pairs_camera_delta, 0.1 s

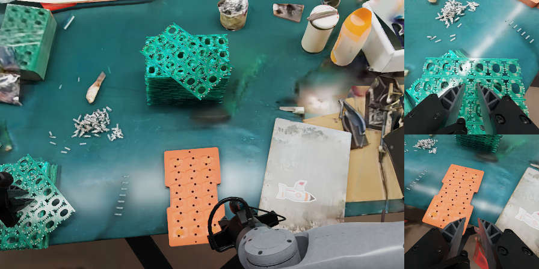R 65 179 762, -18 -9 98, 94 -32 14, 23. L -417 153 828, 29 11 95, 70 66 -29, 22. Camera 858, 0 -40 -92

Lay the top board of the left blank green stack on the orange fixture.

R: position x=+0 y=+0 z=+0 grip=-1 | L: position x=+13 y=-14 z=-22 rotation rx=+0.6 ry=+0.5 rz=+0.2 grip=-22
